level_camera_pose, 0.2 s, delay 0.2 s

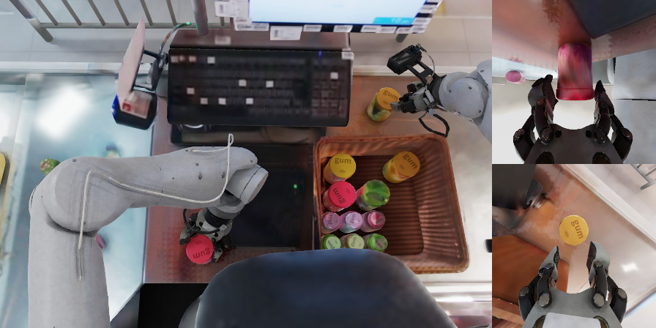R 390 842 401, -22 91 34, 84 0 54, 53. L -106 899 42, -37 75 -55, 83 0 -56, 71. Camera 964, 0 96 27, 100 0 0
R598711350478591534584500554053 L473725261463575445583500444071

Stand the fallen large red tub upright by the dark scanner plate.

R595717354478592534584500554087 L473725261463575445583500444046
